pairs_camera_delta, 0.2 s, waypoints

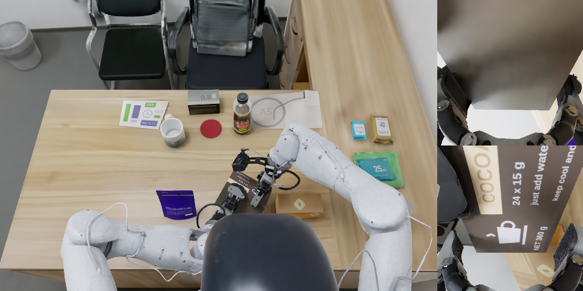R 130 163 1111, -36 71 60, 36 -49 79, 120. L 46 175 1120, 35 -50 79, -37 70 61, 113. Camera 1214, -2 -46 -89

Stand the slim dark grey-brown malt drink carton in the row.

R: position x=+25 y=-15 z=-16 rotation rx=+0.3 ry=+0.0 rz=+0.1 grip=+1 | L: position x=+0 y=-1 z=-1 rotation rx=+0.0 ry=+0.0 rz=-0.2 grip=-41
